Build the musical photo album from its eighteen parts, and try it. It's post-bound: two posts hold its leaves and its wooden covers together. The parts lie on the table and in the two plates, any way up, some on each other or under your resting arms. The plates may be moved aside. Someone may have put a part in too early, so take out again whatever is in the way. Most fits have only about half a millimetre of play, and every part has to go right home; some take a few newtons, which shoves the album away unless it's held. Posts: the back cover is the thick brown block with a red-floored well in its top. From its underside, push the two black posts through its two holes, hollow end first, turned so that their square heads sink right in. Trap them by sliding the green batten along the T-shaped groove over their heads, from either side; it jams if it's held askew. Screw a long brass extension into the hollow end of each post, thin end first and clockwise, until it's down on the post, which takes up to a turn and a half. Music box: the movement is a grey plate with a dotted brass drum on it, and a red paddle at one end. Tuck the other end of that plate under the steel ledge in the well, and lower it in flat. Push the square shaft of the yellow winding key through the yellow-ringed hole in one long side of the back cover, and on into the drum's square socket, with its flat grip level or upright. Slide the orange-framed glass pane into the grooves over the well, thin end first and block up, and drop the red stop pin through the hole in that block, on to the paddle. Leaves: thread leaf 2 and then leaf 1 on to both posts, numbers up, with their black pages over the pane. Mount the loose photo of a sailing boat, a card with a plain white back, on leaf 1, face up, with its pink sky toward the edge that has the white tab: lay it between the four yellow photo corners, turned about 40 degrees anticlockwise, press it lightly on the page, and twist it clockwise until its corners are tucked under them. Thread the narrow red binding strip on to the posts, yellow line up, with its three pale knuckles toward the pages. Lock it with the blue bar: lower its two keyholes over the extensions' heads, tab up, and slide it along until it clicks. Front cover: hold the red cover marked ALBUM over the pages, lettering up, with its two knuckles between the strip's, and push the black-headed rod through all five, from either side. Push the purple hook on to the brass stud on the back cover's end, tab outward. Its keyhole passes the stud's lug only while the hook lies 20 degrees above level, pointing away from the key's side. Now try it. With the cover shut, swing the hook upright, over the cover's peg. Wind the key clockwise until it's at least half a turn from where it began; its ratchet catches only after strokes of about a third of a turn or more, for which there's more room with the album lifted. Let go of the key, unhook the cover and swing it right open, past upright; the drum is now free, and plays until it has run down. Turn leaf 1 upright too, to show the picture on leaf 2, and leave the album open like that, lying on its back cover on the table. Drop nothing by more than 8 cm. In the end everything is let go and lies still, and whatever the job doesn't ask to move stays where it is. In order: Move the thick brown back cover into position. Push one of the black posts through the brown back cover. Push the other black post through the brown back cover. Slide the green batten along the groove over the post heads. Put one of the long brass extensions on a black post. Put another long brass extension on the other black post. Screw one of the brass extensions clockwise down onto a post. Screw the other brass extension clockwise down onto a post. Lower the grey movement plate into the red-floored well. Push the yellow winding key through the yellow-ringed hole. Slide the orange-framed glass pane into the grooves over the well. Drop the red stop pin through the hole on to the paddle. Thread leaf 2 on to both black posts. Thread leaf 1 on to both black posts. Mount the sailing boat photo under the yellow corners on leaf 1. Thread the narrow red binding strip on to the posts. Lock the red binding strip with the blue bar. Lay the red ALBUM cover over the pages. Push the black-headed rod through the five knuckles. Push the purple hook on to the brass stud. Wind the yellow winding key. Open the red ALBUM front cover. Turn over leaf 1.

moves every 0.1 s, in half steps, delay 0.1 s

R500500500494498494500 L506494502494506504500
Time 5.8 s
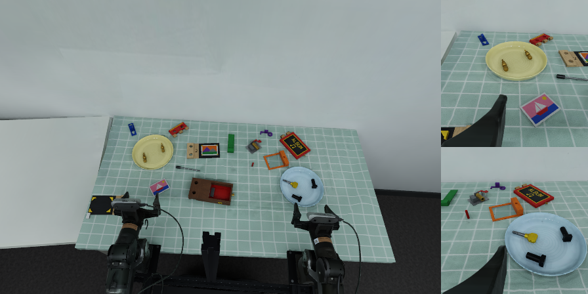C558 R589718324506536593600501493100 L439719333502538593600501497100

R502502500487496489500 L514488503489512509500
R502502504475492480489 L527476508481520515500
R504502506466488472489 L535462512475528520500
R505502510464482466488 L541460517473534524500
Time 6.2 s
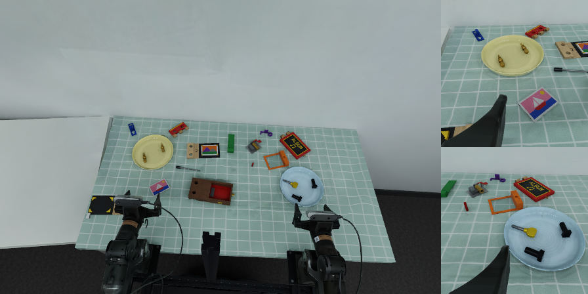C558 R589719324506543590600496495092 L440718333505546589599507491100

R507504510462480466493 L545462521473536522500
R507508514462478468489 L550470525473536522500
R509510515460476470492 L550472527473536524500
R509512517462474472489 L552478531476536526500
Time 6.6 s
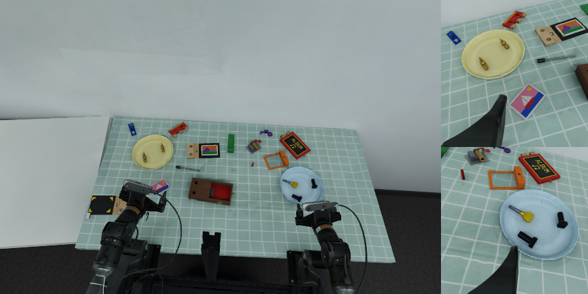C558 R589719326506560579597479508077 L448713337516560578594516469100

R509514519462472476493 L552480533476536526500
R505518522463468480490 L556486535477534523500
R505520524461468482493 L558490534477536523500
R508524526461466484489 L564496534477538523500
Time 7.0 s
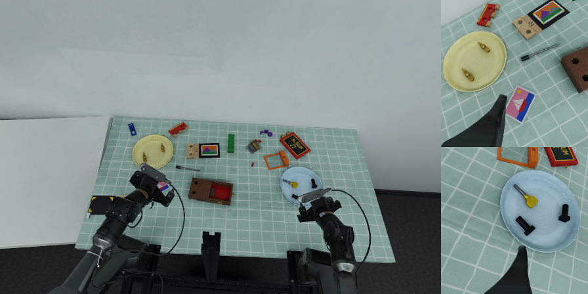C558 R591722329505575566591470529064 L456711342520574565583522449100

R510528527461468486492 L566500534478540525500
R510532527463464488489 L572508532479540523500
R510536527463464492492 L574512529479540523500
R512542525464462494489 L576520527479540523500
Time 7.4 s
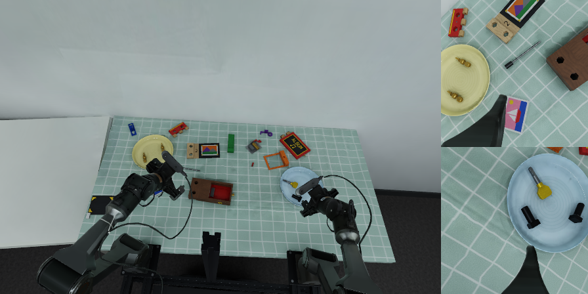C558 R592727335500589546580472554048 L468713348521585547564525427100

R510546525464462496492 L578524525479542523500
R509550523466462500489 L579528521479542523500
R509552523468462502492 L581532517479542521500
R507536514478472503500 L559522508487528513500
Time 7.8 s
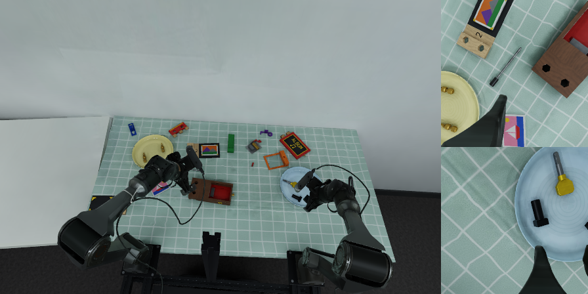C558 R594734339494595529568482571035 L478718352518592534544523413100

R505532510482478505495 L558528504487528513500
R504532506482480505495 L566534502485530515500
R502526504486484505500 L558528502487524511500
R500522502488488505500 L558534498487526513500
